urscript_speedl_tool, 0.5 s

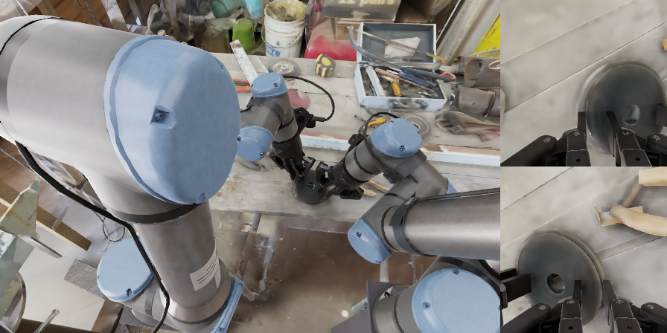R 167 737 399, -26 95 17, 80 31 -51, 21. L 93 737 447, 26 95 -17, 80 -31 -52, 21. Camera 764, -5 83 55, 100 6 0

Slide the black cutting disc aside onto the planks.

speedl(in_tool([0.000, -0.006, 0.002, 0.00, 0.00, 0.00]), a=5) # right
rq_move(193) # right
speedl(in_tool([0.000, 0.008, 0.001, 0.00, 0.00, 0.00]), a=5) # left
rq_move(194) # left
